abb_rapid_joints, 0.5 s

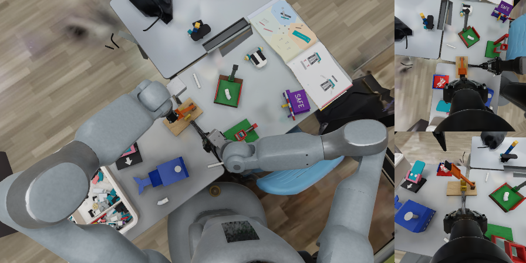R joints 15 59 -81 113 109 -19 50, 400 40 46, 39 29 -88, 61 -80 0, 15. L joints 106 66 -56 -101 -112 40 13, 469 157 195, 6 -9 -99, -80 -60 0, 0. Camera 257 85 1165, 14 -2 -99, -10 -100 0
T_ROB_R: MoveAbsJ [14.9,59.1,-81.1,112.6,109.4,-19.2,50.5], vmax, fine, tool0;
T_ROB_R: g_MoveTo 15.1;
T_ROB_L: MoveAbsJ [106.4,66.4,-55.6,-100.7,-112.2,40.1,13.3], vmax, fine, tool0;
T_ROB_L: g_MoveTo 0.0;

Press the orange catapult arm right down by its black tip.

T_ROB_R: g_MoveTo 0.0;
T_ROB_L: MoveAbsJ [109.7,68.3,-53.0,-100.5,-113.3,34.2,11.1], vmax, fine, tool0;
